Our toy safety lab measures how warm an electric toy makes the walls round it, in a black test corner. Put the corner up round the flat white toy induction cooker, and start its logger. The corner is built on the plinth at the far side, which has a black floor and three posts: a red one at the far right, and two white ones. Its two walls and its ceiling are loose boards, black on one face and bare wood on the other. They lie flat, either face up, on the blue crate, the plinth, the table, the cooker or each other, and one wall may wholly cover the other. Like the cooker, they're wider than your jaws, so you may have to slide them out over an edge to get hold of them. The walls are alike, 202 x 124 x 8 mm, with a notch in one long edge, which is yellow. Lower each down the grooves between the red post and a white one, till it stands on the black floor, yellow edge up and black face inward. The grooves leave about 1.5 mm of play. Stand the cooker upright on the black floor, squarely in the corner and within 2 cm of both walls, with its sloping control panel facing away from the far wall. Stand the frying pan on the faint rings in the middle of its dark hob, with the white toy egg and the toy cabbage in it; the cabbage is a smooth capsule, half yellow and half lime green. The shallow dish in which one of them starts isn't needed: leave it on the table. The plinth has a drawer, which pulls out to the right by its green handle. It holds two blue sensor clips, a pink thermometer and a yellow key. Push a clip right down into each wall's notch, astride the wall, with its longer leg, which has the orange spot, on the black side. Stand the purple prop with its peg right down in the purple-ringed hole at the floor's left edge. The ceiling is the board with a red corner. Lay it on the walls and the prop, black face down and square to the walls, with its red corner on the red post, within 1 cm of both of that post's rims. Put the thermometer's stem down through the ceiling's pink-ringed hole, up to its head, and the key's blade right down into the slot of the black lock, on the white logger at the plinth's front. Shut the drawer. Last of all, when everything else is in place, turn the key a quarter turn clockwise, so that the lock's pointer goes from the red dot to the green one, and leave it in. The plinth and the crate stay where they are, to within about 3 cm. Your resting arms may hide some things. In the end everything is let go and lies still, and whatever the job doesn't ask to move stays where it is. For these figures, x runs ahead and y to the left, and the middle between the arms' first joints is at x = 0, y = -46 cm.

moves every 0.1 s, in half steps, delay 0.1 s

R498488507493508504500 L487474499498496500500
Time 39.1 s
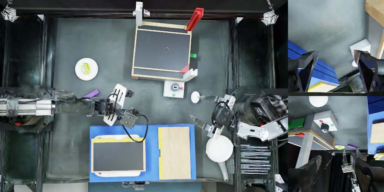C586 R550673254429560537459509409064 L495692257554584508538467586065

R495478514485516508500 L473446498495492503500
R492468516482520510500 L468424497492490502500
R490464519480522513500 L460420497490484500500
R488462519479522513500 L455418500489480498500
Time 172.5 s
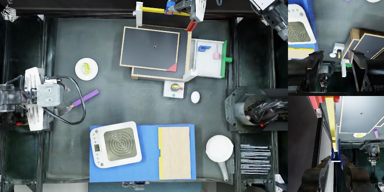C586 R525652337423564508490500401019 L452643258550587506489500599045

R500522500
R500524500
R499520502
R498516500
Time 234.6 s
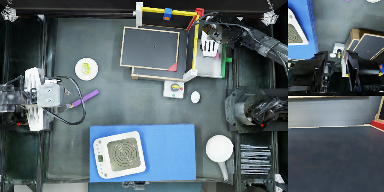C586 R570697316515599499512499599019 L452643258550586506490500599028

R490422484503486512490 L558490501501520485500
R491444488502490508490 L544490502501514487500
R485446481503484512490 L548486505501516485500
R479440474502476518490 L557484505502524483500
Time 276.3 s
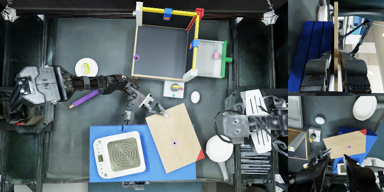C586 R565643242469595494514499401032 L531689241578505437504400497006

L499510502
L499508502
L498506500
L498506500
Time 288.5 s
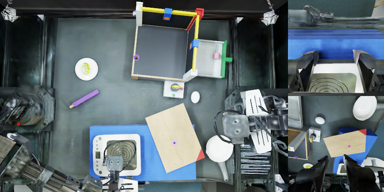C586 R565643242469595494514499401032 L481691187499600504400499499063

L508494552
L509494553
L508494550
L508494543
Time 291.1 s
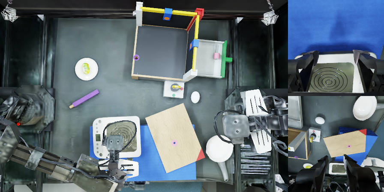C586 R565643242469595494514499401032 L481682203498600505400498502063

L482442535498542509500
L485460541494542508500
L485468541489542507500
L485478541485542506500
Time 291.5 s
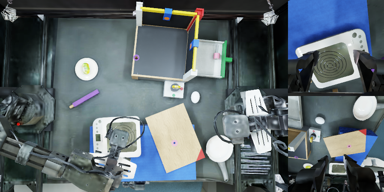C586 R565643242469595494514499401032 L478672210494600504405493529063

L484488543483540506500
L484496543479538505500
L485500543476538504500
L491504539472534503500
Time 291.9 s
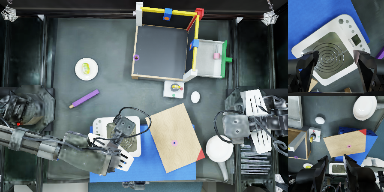C586 R565643242469595494514499401032 L475670219491599496416495554063

L495508538467532502500
L496510536465530500500
L498512533463526501500
L501512531460524497500
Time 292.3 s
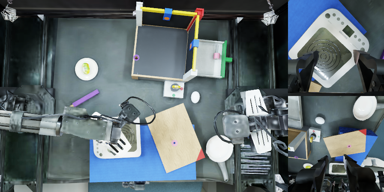C586 R565643242469595494514499401032 L474671226488597479429507571063

L503514528458524498500
L505520528458520496500
L504526526456520498500
L506528523456518498500
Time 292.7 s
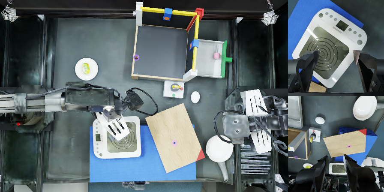C586 R565643242469595494514499401032 L474672233488590459442527577063

L507528521456518496500
L509528520455516494500
L511528520453516495500
L510530518453514493500
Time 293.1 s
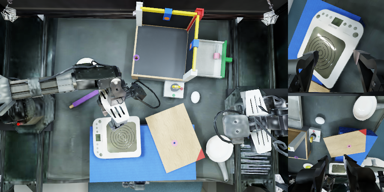C586 R565643242469595494514499401032 L475675238487579440453549574063

L512528518455514490500
L516526517454514486500
L518524516455512484500
L520524516455512482500
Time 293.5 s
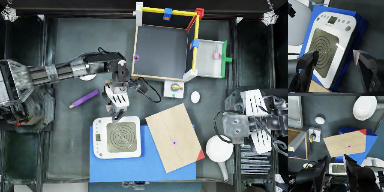C586 R565643242469595494514499401032 L476679242486562423465570562063

L522522515456510480500
L523522517456510478500
L523522517458510477500
L519514510470506485500
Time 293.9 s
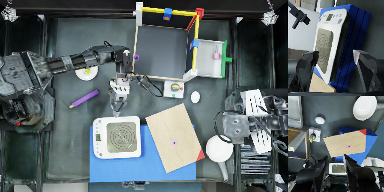C586 R565643242469595494514499401032 L478683246487544411479587546063

L518512506474504486500
L517514504475504481500
L517516504473504482500
L513510503481502488500
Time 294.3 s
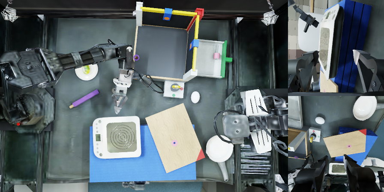C586 R565643242469595494514499401032 L480685248487532406490594533063

L513510501483502488500
L515512501482502486500
L516514500480502484500
L515514501477502483500
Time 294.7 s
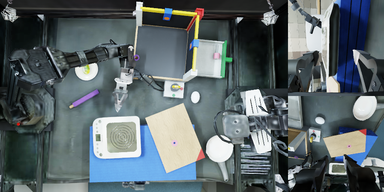C586 R565643242469595494514499401032 L481687249488525404497597525063

L512508499483502488500
L510504498490500494500
L508502498493500498500
L507502496
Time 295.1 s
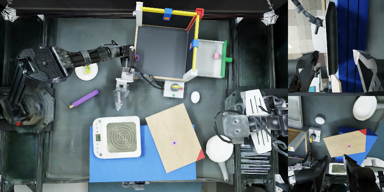C586 R565643242469595494514499401032 L482688249488519403503598519063

L507502496
L507502496
L505502497
L503500497
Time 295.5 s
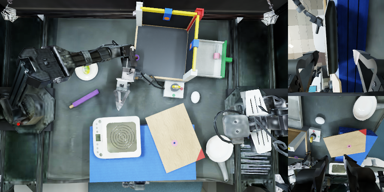C586 R565643242469595494514499401032 L483688249488518402503598518063

hold
hold
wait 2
L497502478
L494506458
